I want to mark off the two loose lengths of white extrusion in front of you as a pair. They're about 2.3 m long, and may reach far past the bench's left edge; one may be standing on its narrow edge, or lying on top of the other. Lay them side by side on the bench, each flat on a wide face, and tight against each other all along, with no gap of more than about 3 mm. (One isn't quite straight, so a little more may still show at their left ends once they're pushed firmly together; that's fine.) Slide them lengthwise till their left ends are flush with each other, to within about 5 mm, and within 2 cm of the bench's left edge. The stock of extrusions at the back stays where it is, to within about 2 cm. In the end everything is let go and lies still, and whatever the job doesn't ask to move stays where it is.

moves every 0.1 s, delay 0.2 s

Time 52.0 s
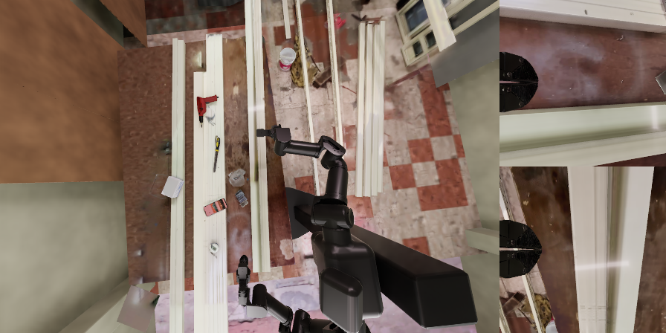C585 R541781338499593537499463593000e602701275 L488782120500594534600500501000e564723062

L498499499
L498499499
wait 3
R500499500500500500540 L499499499500500500540
R500499500500500500540 L499500500500500500540
R500500500500500500540 L500500500500500500540
R500500500500500500540 L501501500500500500540
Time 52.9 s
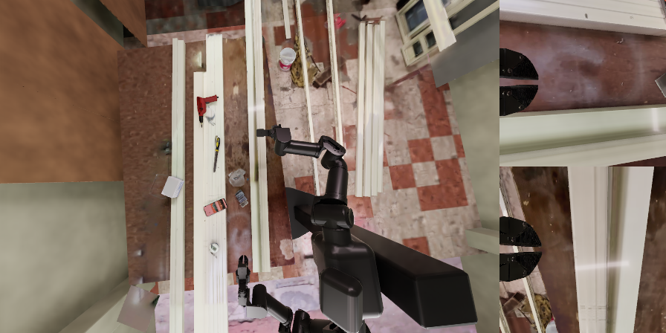C585 R541781338499593537499463593016e602701275 L487782120499594534600500502016e564723062

R500500500500500500540 L501501500500500500540
R500500500500500500540 L501500500500500500540
R500500500500500500538 L500500500500500499538
R500500500500500500525 L500501500500500499526
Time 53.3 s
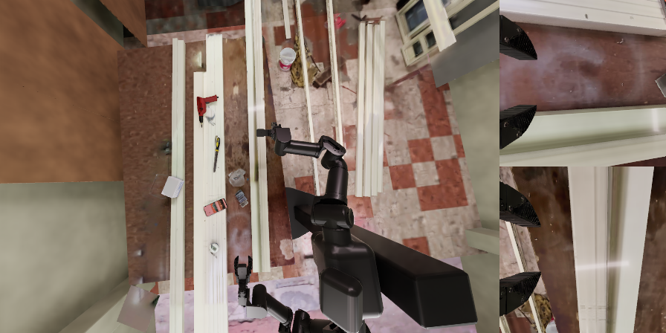C585 R541781338499593537499463593074e602701275 L487782120499594534600501502075e564723062

R500500500500500500514 L500501500500500500514
R500500500500500500505 L501501501500501500505
L502501501
L502501501
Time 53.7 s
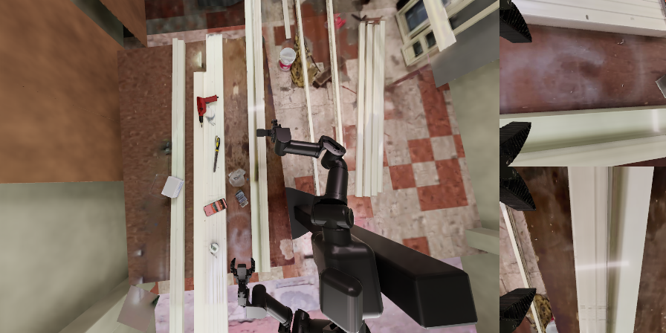C585 R541781338499593537499463593099e602701275 L487782119499594534600500502101e563723062

hold
hold
hold
hold
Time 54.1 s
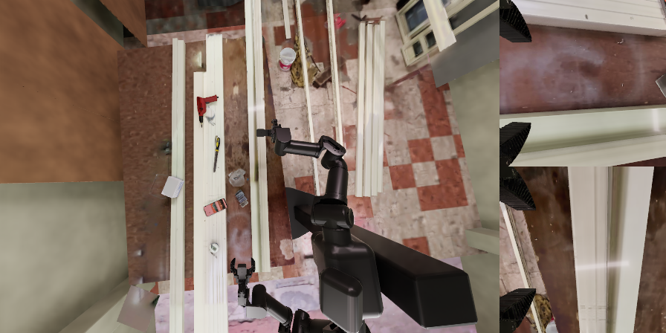C585 R541781338499593537499463593100e602701275 L487782119499594534600500501101e563723062

hold
hold
hold
hold
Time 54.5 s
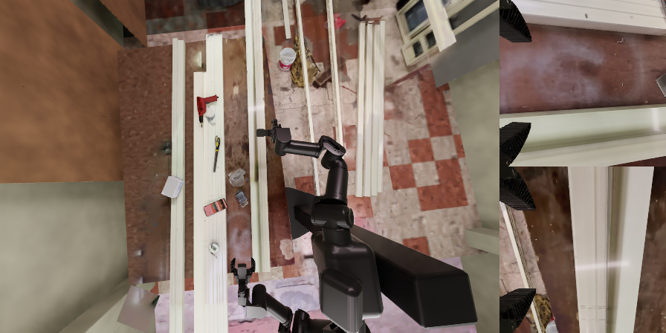C585 R541781338499593537499463593100e602701275 L487782120499594534600500501101e563723062

hold
hold
hold
hold
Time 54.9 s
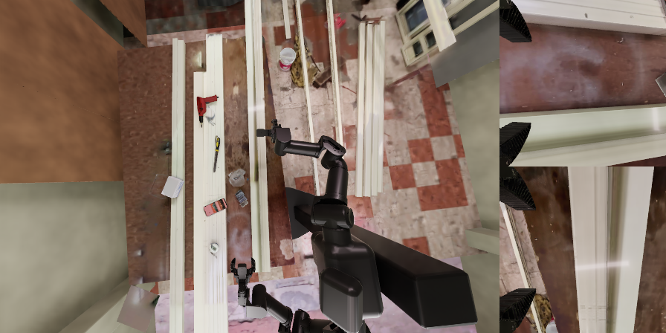C585 R541781338499593537499463593100e602701275 L487782120500594534600500501101e563723062

done
